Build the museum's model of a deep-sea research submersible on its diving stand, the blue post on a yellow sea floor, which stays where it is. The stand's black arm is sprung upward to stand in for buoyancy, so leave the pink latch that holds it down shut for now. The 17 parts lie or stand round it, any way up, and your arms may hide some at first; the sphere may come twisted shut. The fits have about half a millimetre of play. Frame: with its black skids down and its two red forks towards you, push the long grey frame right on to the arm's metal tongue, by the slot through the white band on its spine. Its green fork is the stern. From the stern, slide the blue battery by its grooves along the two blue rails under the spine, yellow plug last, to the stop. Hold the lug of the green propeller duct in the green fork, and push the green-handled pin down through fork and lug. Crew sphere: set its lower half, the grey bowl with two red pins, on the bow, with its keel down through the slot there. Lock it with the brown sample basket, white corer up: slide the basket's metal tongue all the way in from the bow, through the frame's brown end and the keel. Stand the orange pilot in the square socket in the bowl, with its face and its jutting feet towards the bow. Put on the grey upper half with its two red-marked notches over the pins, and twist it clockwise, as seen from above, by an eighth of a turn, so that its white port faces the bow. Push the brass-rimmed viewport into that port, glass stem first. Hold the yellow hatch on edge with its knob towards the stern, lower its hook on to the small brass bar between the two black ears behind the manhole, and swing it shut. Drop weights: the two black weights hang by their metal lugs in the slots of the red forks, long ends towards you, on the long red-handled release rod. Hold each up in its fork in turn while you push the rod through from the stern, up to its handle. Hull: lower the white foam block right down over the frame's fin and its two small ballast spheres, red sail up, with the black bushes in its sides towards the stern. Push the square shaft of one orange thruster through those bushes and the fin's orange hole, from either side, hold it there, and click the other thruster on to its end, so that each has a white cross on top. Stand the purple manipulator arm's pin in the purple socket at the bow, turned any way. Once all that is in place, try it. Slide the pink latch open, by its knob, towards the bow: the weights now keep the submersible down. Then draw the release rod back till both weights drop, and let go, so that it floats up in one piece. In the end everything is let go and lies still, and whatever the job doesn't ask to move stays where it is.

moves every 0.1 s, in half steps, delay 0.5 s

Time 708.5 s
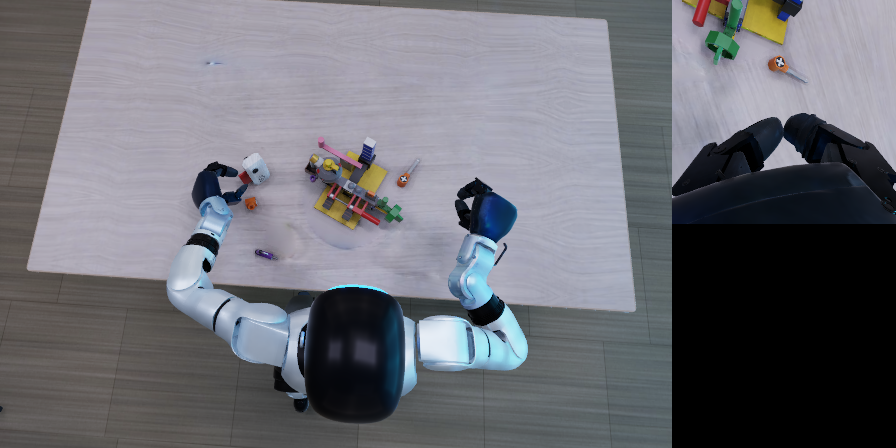C577 R566700312471582549528458586000e579692240 L440731333558570542440502580030e435682266

L494500500
L494500500
hold
hold
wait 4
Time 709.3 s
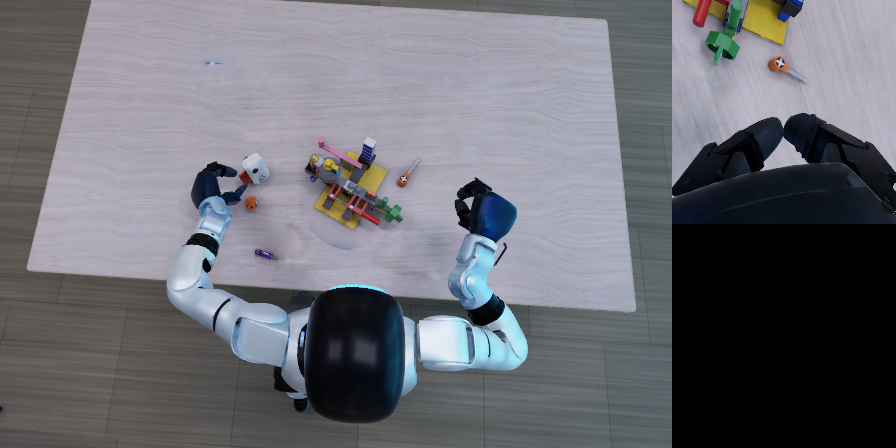C577 R566700312471582549528458586000e579692240 L439731333557570542439502580030e435682266

L506506506
L511512509
L513514511
L506508508
L504508506
L506508506
L508510506
L508508508
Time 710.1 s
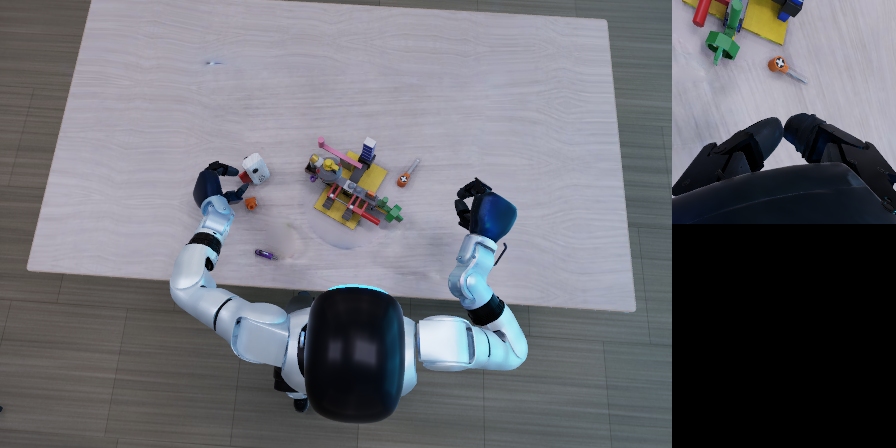C577 R566700312471582549528458586000e579692240 L441732335558570542439502579030e436683267

L508508508
L504506504
L502504502
hold
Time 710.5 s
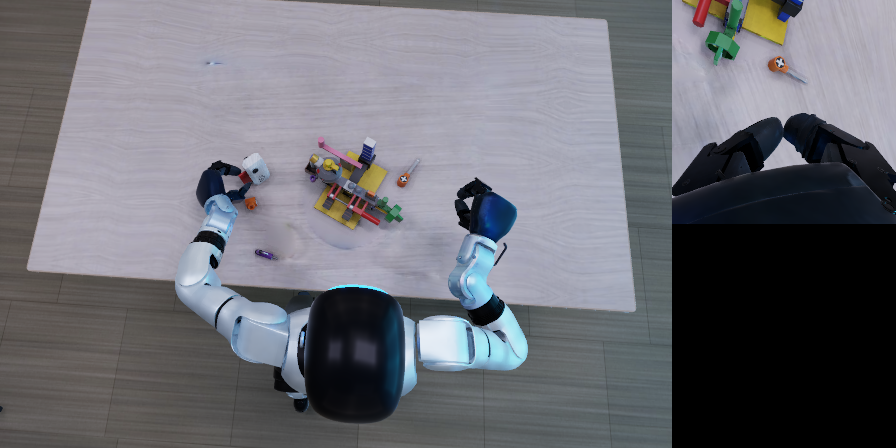C577 R566700312471582549528458586000e579692240 L442734336557570542439502579030e438685268

hold
L504498502
L504498502
hold
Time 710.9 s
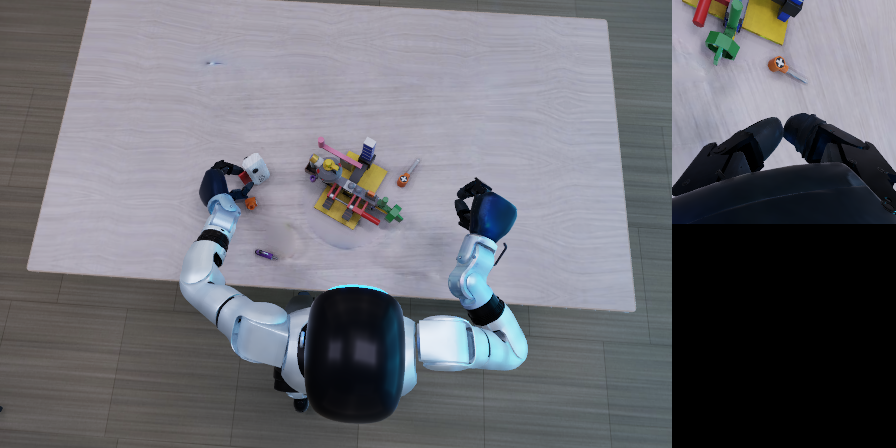C577 R566700312471582549528458586000e579692240 L443735336557570543439502579030e439686269

hold
L504498500498500502500
L504498502
L502498502498500502468
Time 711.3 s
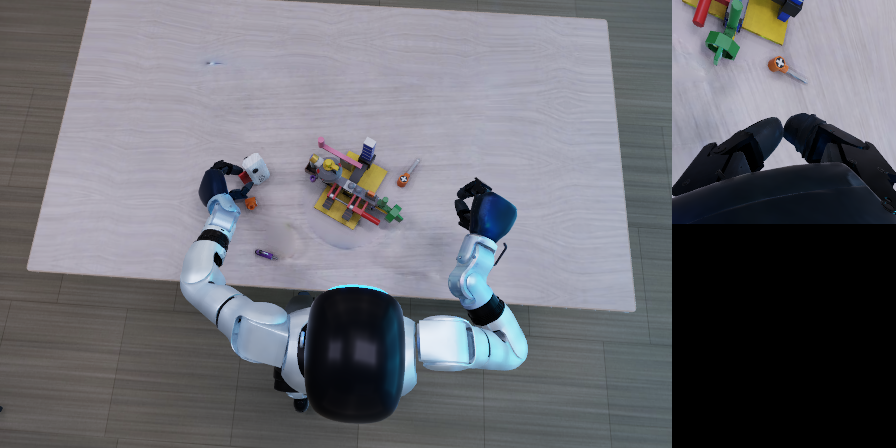C577 R566700312471582549528458586000e579692240 L442735336557571543439501579030e439686269

L498498502500500500468
L498500500500500500478
L498500500500500500490
L500498500500500500491
L500498500500500500491
L500498500500500500491
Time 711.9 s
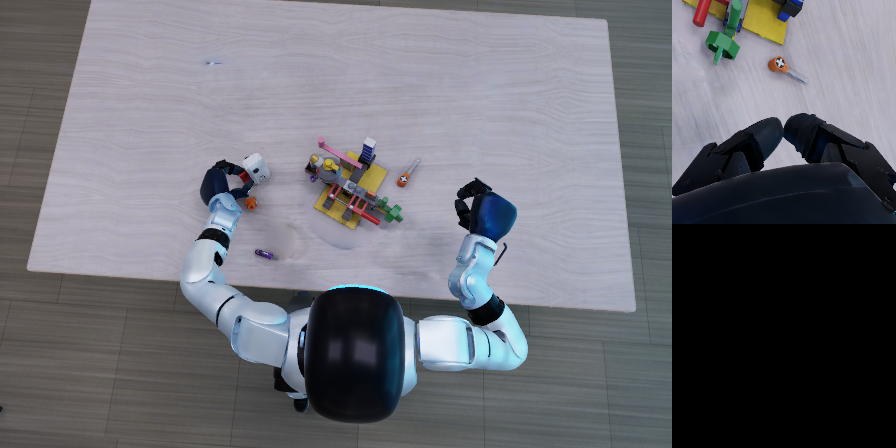C577 R566700312471582549528458586000e579692240 L443735337556571542439502579013e439686270

hold
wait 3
L498480502
L498462502
L502436496500504500492
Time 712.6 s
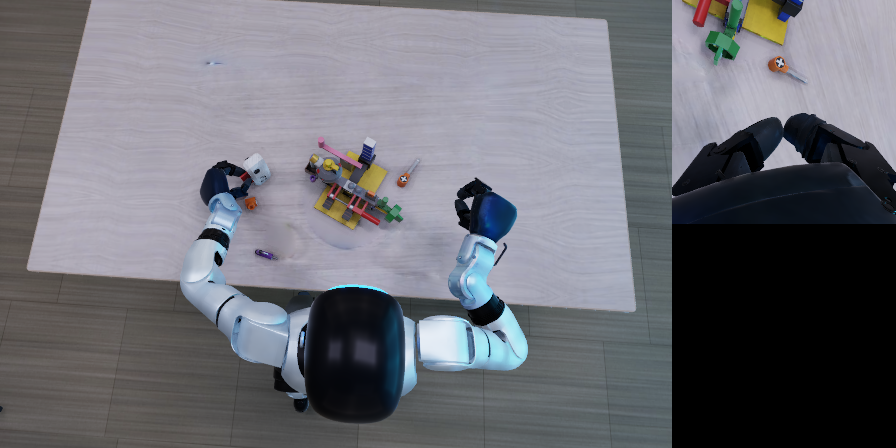C577 R566700312471582549528458586000e579692240 L443735336556571541439502579012e439685269

L508420492500508500492
L511420487494520502492
L521434485488534503492
L517436483486540507492
L515438479485542511492
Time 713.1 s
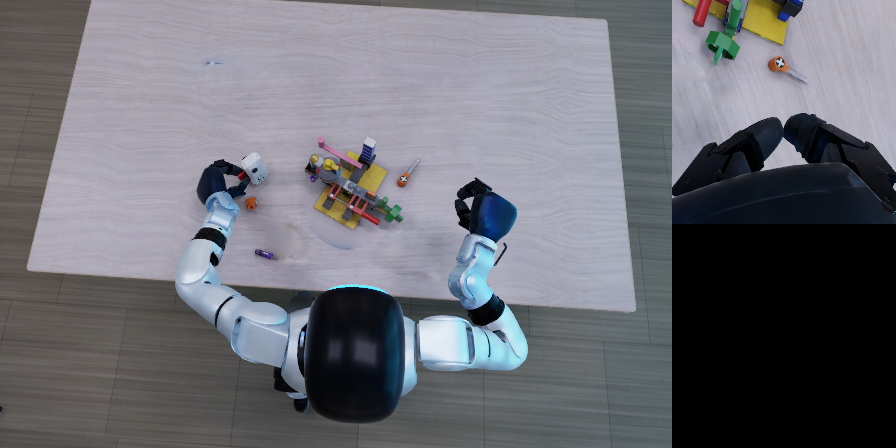C577 R566700312471582549528458586000e579692240 L442730336556573540440502580012e436681269

L513438477485540515492
L515440477485540515492
L515444477485540517492
L517446479485540517492
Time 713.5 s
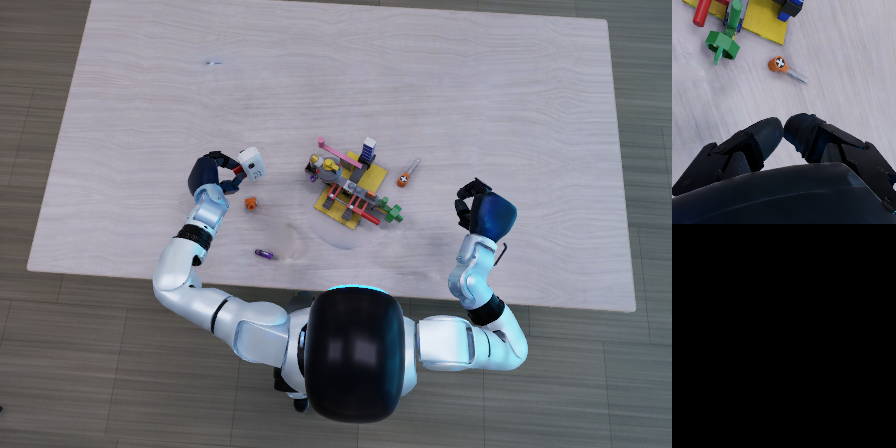C577 R566700312471582549528458586000e579692240 L444716334559575528453505588012e431672267

L519450481485538521492
L519454483485538523492
L519458485487536525492
L519460485487536525492
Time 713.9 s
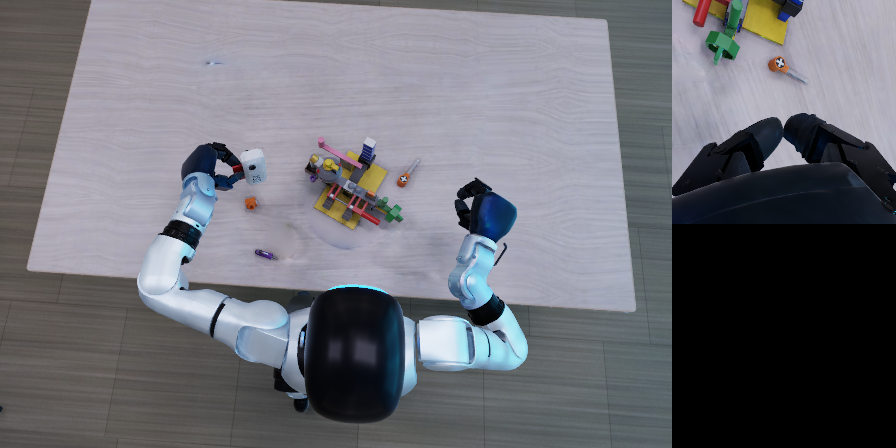C577 R566700312471582549528458586000e579692240 L447705330557582506476510597012e430663266

L521464487490534527492
L525466489492534529492
L533472488492534529492
L535474490492532531492
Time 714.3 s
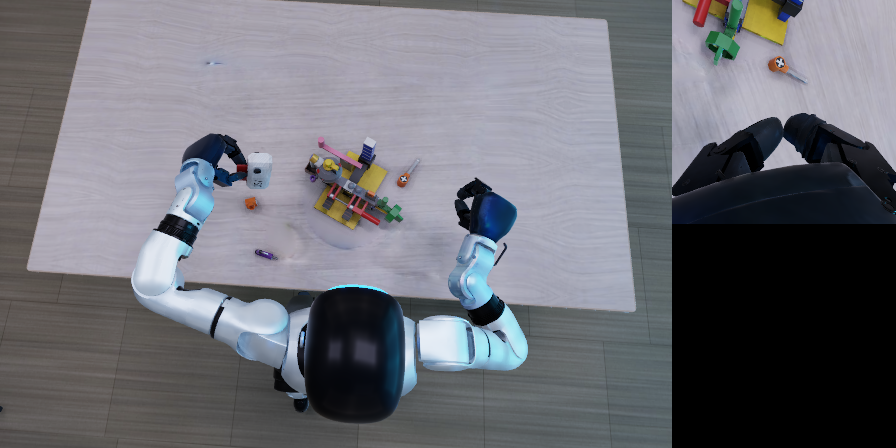C577 R566700312471582549528458586000e579692240 L451696328547587486498517599012e431658267

L538476492494532532492
L538478494498530534492
L538480494500528536492
L540480496502526536492
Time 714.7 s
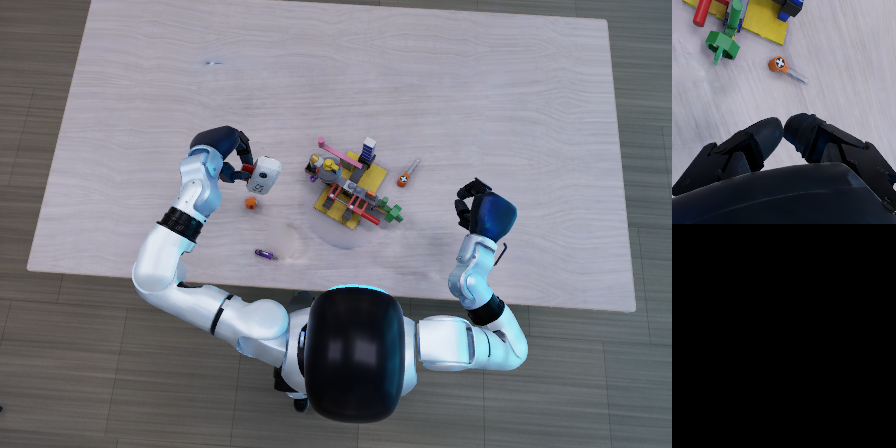C577 R566700312471582549528458586000e579692240 L457690325528592472516524596012e432656269

L546482495506526538492
L548484497508524538492
L550488497512522537492
L552488499516520537492
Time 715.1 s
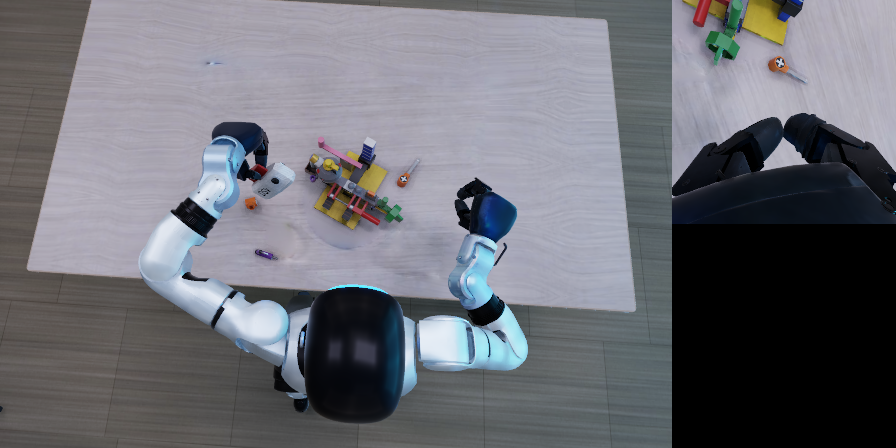C577 R566700312471582549528458586000e579692240 L464686323504594466530532590012e436654274

L554492501520516537492
L558494503524516535492
L562502504528514532492e564502540
L564506506532514532492e572504538
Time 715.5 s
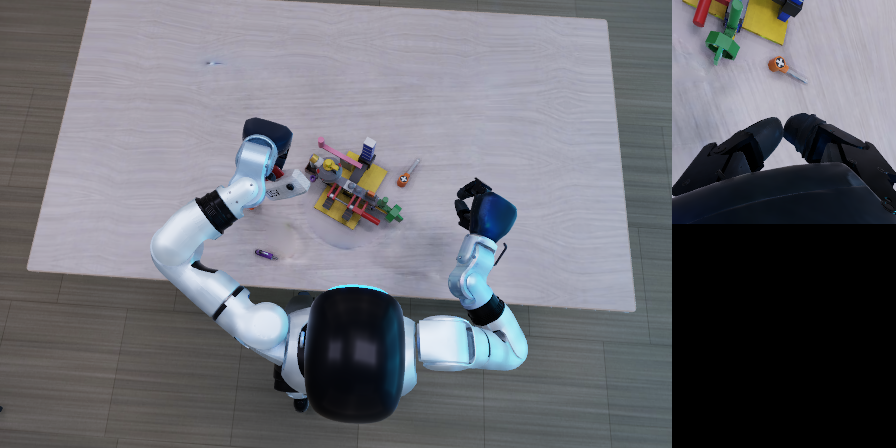C577 R566700312471582549528458586000e579692240 L473684321477593470537537585012e441652280

L571514512538512526492
L573520514539510524492
L547514515531502512492
L547518517531504510492
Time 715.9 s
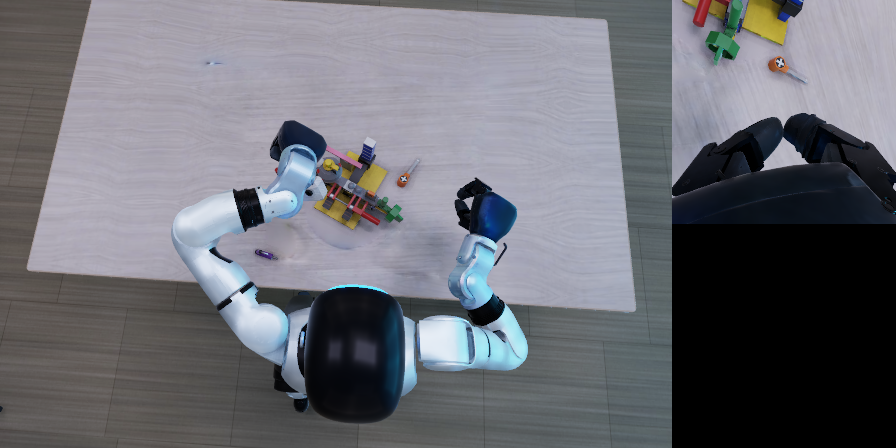C577 R566700312471582549528458586000e579692240 L484684320454587484540536584012e451651286

L553524519533504508492
L561526517533506508492
L555530521532506504492
L551534521532504502492
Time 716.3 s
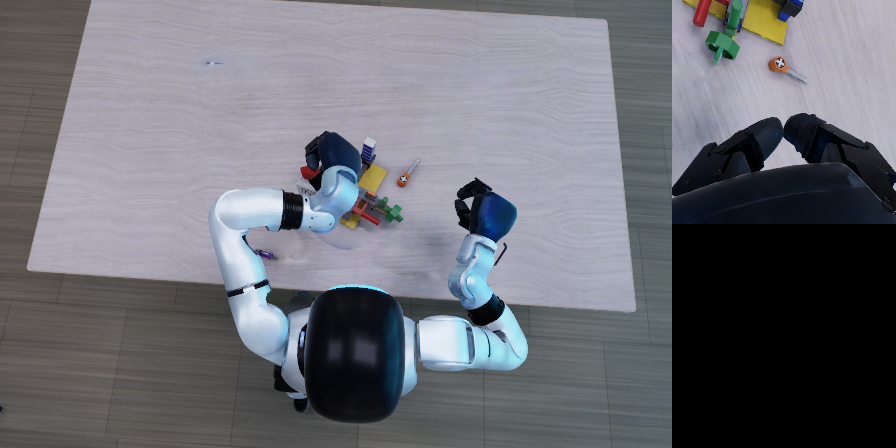C577 R566700312471582549528458586000e579692240 L496688321441580504543527586012e465653292

L553534519532506502492
L535516518526504501492
L525512519520502501492
L523514515514502499492
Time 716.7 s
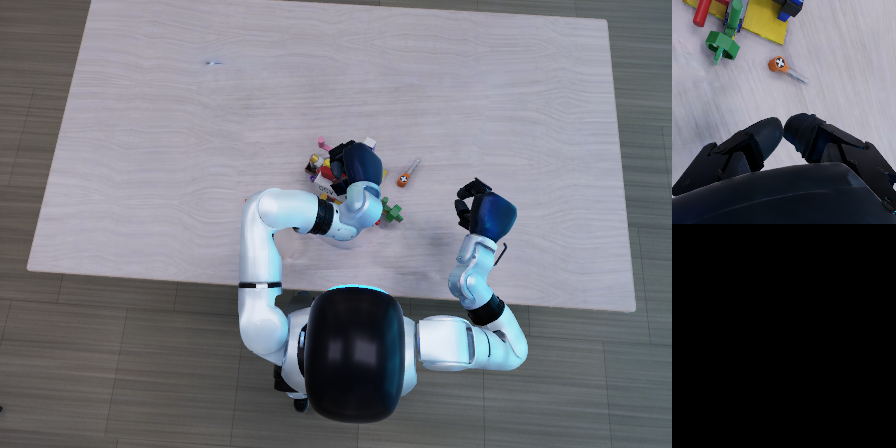C577 R566700312471582549528458586000e579692240 L505694322437575518545516588012e477657293

L529516510512504499492
L523510511512504499492
L519506511512502499492e508532492
L514506507508502500492e502530494
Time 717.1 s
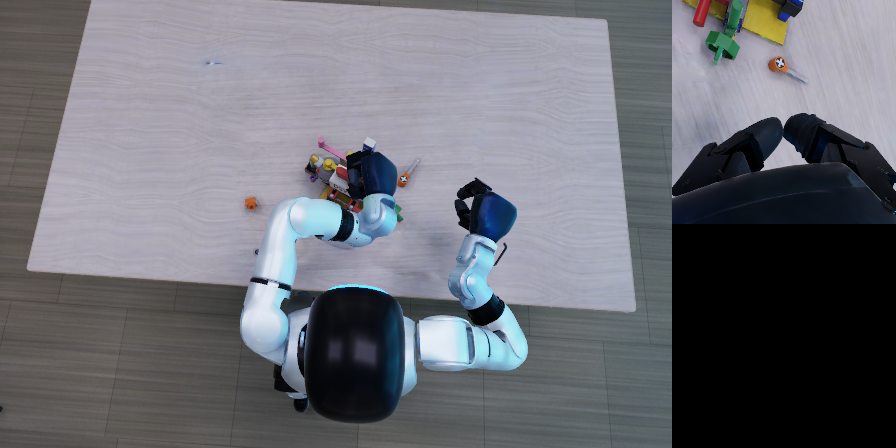C577 R566700312471582549528458586000e579692240 L512700324436572529547506588012e486664291

L512504507508502500492
L514504505506502500492
L512508503506502498492
L510506503
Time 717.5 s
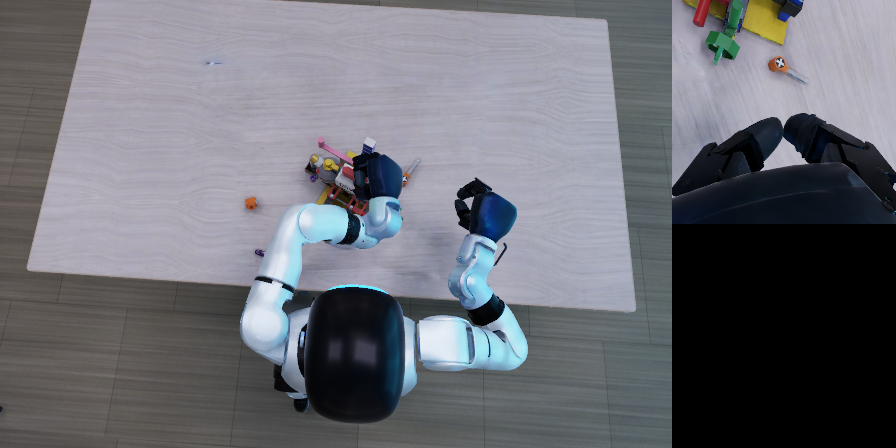C577 R566700312471582549528458586000e579692240 L515704325437570532548503588012e488668290

L508500502
L510496501
L510494501
L508494502
